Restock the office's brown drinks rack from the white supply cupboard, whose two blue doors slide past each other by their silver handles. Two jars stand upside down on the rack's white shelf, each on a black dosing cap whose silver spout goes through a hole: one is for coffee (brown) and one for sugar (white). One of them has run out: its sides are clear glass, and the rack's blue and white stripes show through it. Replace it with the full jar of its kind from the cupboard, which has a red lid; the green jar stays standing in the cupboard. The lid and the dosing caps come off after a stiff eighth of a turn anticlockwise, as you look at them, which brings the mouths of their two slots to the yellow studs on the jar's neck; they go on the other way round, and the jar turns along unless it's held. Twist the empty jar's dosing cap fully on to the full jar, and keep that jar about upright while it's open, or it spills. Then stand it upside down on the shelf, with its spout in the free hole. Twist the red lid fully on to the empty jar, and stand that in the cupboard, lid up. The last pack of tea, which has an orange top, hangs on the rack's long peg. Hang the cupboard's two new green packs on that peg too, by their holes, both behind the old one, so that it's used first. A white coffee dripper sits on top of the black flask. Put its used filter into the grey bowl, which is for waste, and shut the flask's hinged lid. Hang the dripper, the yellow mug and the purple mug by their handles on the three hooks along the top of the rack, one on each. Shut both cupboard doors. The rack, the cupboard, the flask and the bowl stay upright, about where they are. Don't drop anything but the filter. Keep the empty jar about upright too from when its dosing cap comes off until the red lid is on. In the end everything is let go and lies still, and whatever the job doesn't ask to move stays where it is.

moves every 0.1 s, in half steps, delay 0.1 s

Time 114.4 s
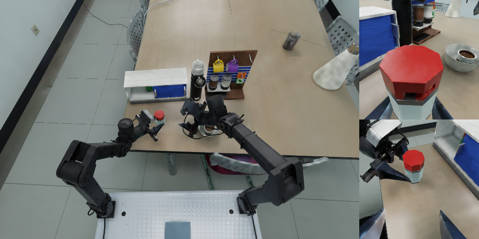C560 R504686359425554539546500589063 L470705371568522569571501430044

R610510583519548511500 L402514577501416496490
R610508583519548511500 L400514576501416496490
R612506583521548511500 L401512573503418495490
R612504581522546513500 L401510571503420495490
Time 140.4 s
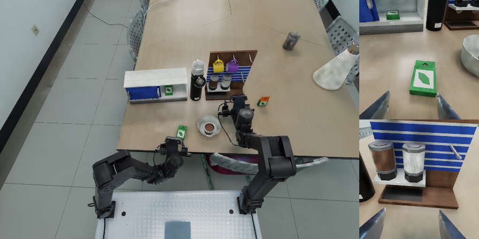C560 R559702393495530595600502505062 L489718346514529595599501485057

R388530436425516507500 L385472511502492499500
R395536430421518506500 L392468546503494497500
R398538425420520504500 L403468573506496498500
R398536423420518504500 L411470579
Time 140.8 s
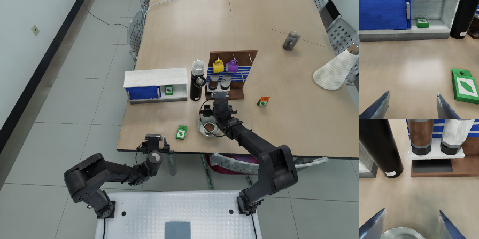C560 R535703383499567574600507496062 L466712353507528596600500493057

R398536419420518502500 L421472593504502501500
R400530418422518502500 L431474600
R397528415422518504500 L441476608504504499500
R397524413420518502500 L444480612502504499500
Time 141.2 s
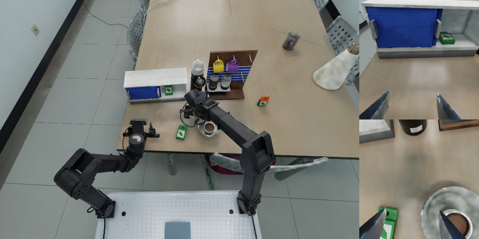C560 R513707372501593537599506484062 L450707372505525597600499495057

R413532419428516502500 L457488590501502502500
R429540425438512500500 L468492568
R466544449460508498500 L488498534
R492546469481504497500 L499500513
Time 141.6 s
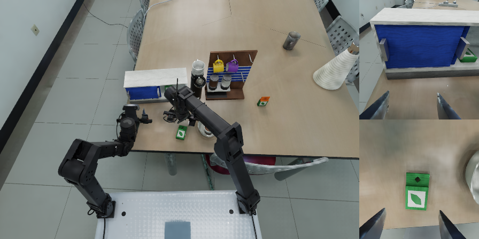C560 R497714362500600503597501476062 L442706386504525597600500496057

R506526484493502496500 L506500500
R504510493 L506500500
R506500492 L506500500
R506500492 L504498501
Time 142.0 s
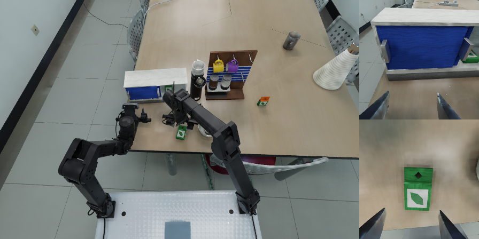C560 R498717361500600501597500475062 L442706386504526597600500496057

R506500492 L504498501
R506500492
R506500492
R505500495
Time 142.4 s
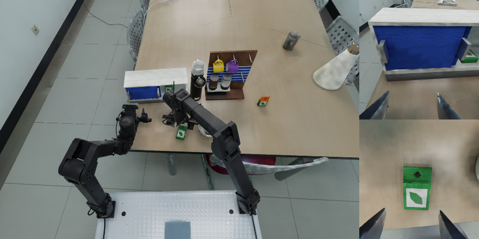C560 R498717361501600500597499475062 L443706386505526597600500495057

hold
hold
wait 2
R499530498
R499560498
